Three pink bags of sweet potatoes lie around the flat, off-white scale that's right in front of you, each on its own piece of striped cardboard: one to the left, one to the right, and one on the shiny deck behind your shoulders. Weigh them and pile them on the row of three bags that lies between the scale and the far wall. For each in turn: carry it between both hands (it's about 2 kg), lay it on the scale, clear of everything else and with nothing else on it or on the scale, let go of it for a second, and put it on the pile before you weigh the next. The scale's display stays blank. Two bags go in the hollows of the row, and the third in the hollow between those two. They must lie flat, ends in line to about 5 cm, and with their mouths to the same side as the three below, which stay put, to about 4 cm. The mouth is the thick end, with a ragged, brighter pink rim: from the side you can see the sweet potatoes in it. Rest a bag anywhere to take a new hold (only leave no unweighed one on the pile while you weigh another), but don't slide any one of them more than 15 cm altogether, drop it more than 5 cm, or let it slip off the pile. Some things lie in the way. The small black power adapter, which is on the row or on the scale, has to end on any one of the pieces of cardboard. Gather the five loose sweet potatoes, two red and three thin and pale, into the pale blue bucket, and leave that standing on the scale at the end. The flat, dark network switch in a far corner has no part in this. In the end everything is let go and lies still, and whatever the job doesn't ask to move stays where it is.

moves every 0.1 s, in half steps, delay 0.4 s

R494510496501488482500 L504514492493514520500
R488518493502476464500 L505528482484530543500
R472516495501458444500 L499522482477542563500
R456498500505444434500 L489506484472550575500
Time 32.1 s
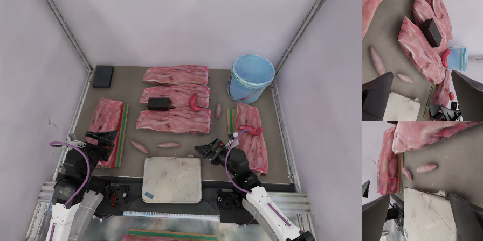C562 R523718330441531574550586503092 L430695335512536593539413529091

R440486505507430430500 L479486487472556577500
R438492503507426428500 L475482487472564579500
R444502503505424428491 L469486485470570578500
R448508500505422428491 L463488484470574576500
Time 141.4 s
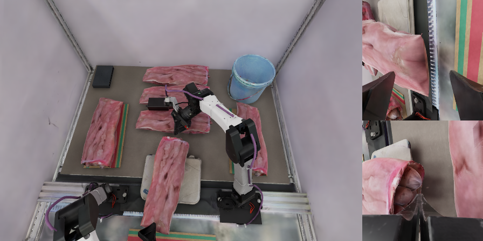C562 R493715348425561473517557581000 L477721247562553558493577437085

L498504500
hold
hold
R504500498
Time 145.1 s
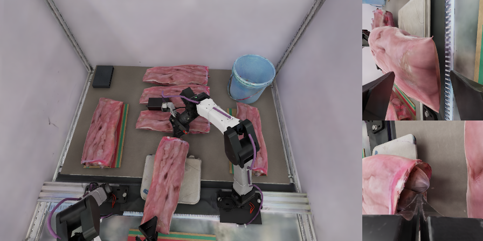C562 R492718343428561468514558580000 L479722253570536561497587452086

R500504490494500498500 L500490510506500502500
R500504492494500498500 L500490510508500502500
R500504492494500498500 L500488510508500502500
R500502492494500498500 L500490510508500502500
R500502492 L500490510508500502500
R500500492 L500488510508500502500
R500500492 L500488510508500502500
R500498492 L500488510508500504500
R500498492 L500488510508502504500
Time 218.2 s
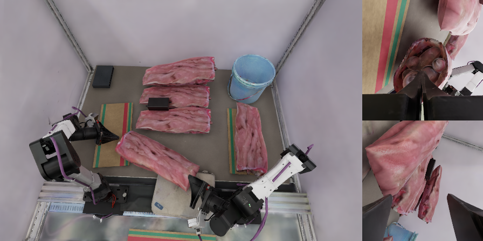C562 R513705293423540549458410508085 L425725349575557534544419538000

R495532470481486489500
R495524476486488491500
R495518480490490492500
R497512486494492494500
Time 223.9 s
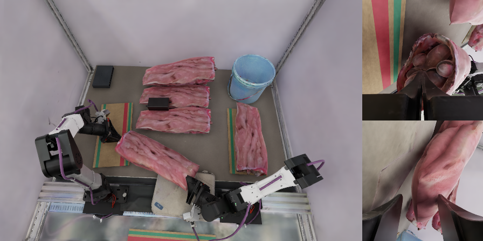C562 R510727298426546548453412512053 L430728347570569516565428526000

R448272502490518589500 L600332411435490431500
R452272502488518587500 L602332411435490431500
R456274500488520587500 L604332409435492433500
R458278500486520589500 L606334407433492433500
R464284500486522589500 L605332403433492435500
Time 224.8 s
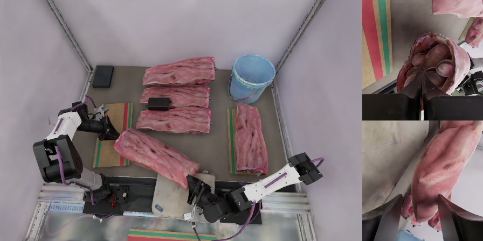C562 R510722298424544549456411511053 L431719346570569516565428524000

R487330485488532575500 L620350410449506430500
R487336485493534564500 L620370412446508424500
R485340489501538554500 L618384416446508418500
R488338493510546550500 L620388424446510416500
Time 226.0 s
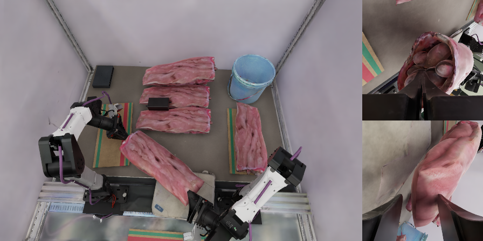C562 R512718280430551550450415516053 L443717343572569499569428506000

R448330460592498532500 L643344401432520427500
R440328453594494530500 L645340387425522430500
R443338485586488532500 L637340389421520436500
R453322520585484528500 L627336398419516440500
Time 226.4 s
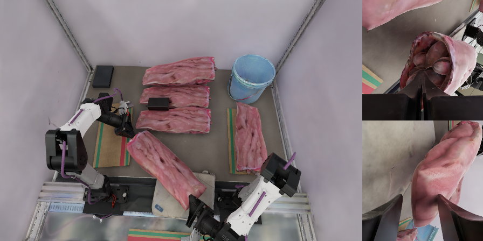C562 R513718276434552554455415527053 L451718346573568493567427489000

R452322534597482515500 L623330398421516444500
R448326541602480507500 L621330392419518448500
R444326545604478503500 L621332386418520452500
R442326551604476501500 L616334378414520456500
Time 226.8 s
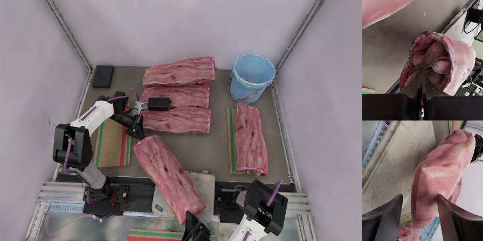C562 R509717260438550561461413531053 L463718342572566478562425477000

R441326557604476499500 L612334374412520460500
R441328565606476499500 L608334373412520464500
R441330573608478497500 L602334373414518468500
R440334581608478497500 L598338373415518472500
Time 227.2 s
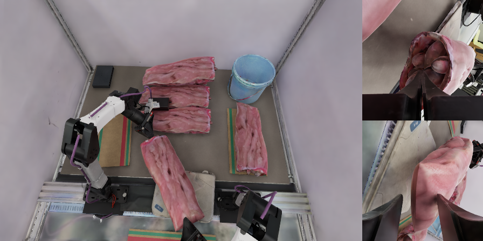C562 R505717254440549563467413536053 L473716342569566469556425465000

R440336585610478497500 L592342373415516476500
R442350593614476495500 L588354372415516478500
R445362597616474492500 L584366368415516482500
R447374599616474492500 L572386364413512486500
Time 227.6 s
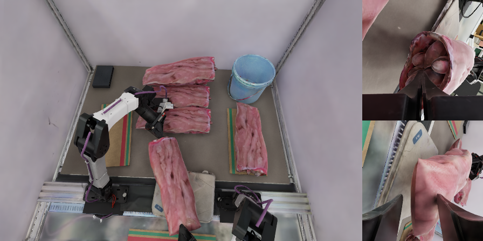C562 R502718249440549563472413541053 L482715341564566460549425456000

R451380600618474490500 L559402361409508490500
R461380604619472486500 L543402362408500494500
R471378608621472482500 L536398368406494497500
R485390609611478475500 L526418373414496506500
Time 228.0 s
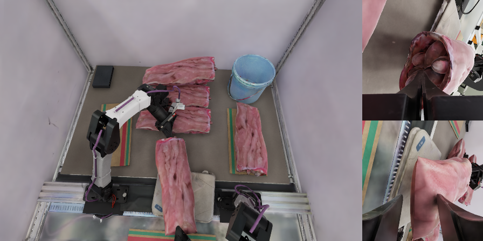C562 R498721248441549564475413543053 L492716342560565453540425447000

R495404608601486469500 L516442379423500516500
R494426590577490476528 L516474417447500513500
R491450570553494483529 L516502453468500506500
R486466537534494492522 L522512493488498497500
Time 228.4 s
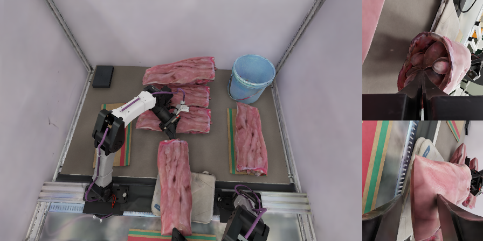C562 R495725247437545563480412543052 L495717341561561449535422447000

R482488493504494504500 L528520531506496490500
R484488495504496504500 L527518529506496490500
R486488497504496504500 L525516525506496492500
R490486500504498504500 L521510525508496494500
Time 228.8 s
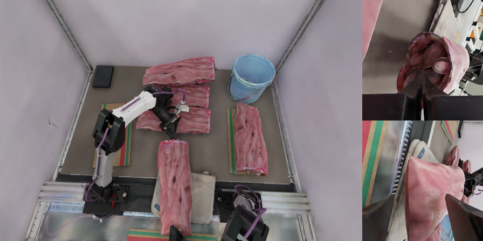C562 R493724248436542564478410538080 L495717341561561449534422448000

R492486502504500504500 L521508525510496494500
R492486502504500504500 L521508525510496494500
R492486502504500504500 L519508525510496494500
R494488502504500504500 L519506525510496494500
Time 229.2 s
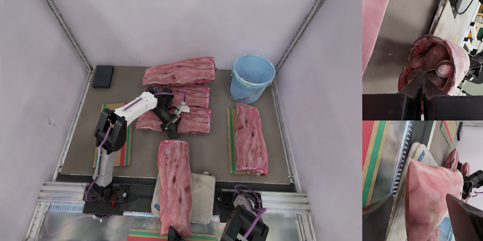C562 R492724247435542563477410537081 L496719340562559448534420450000

R494490502 L513504525510496494500
R496490502 L509502524510498494500
R498492502 L505500522508498494500
R500496502 L503498518506498496500
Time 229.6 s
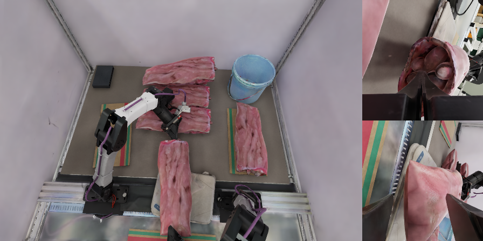C562 R492724247434541563478409536081 L497719340562559448534420450000

L501496514506498498500
L500494510
L500494508
L498494506
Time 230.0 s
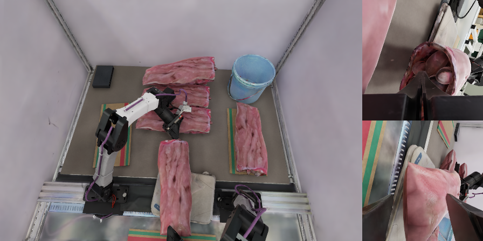C562 R491723247434540563479409536081 L499721342563559449533420449000

L498496504
L496498502
L496498500
L496498500
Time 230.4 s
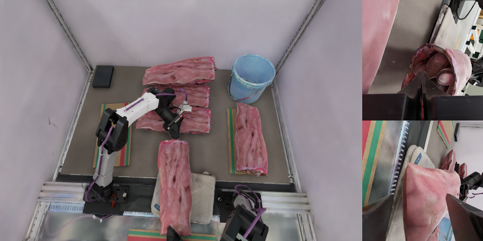C562 R491722247434540563479409536081 L499720342564559450532421448000

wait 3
R507500482498496498500 L501488516500492502500
R514500461494490498500 L502476532500484502500
R523506443484490493500 L498458544494468508500
R529516427473490489500 L494448548489454517500
R523508429445500487500 L480440549477440523500
R515500437423512484500 L468432552469430528500
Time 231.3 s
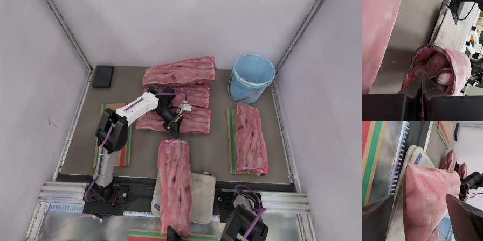C562 R491722247434540563479409535081 L499720343564559451533421449000

R502472458403520481500 L457434556461424528516
R488442467389524483500 L447448559453420530516
R472420509385528485483 L443464557447418531534
R462416538389526487483 L442474553445418531521
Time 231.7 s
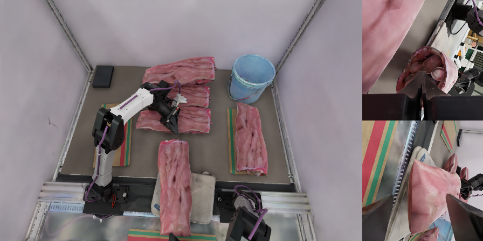C562 R494722240434549557473413542081 L497713351570561462551421467000

R462432576401520491474 L442478551443418529534
R461444596410516494485 L442478551443418527521
R465458604418510500477 L443482555443418525533
R467470608424504506486 L441488557443418525520
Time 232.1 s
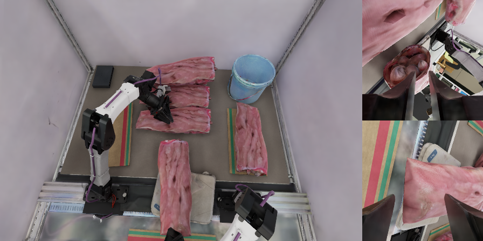C562 R491710247447574542483443580065 L488705362574564478566426509034

R467478608430500511479 L441496561441416523530
R465478610435498517487 L441498563439416521517
R461476612437498525479 L445500569439416519512
R454466616438500535487 L447502573439418515500
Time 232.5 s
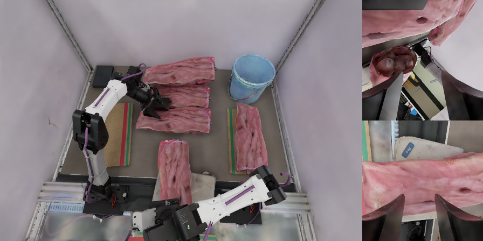C562 R488702270457586527500470595043 L480702370573567489563438547066

R450460623440500543484 L457516572441426513500
R450466629442500545492 L465540570436432509500
R458478630442500547490 L483562553442450509500
R462482632442500549500 L494568534450464506500
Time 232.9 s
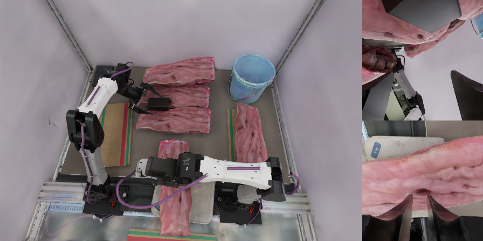C562 R491700300461591510521498598014 L470700382570572501537463585089

R464500634440504553500 L501550516466480506500
R466514636439506557500 L500530504478488505500
R467540598438506553500 L500516500488494505500
R467556564438504551500 L500516498490498504500
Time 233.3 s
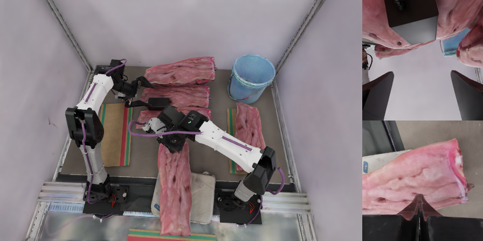C562 R491700324453588497534522591000 L466703391568573503514483597089

R466548508446498543500 L500516496492498504500
R461530478456494540500 L500516496492500504500
R459500474474492537500 L500518496492500504500
R461484478486494535500 L500518496494500504500
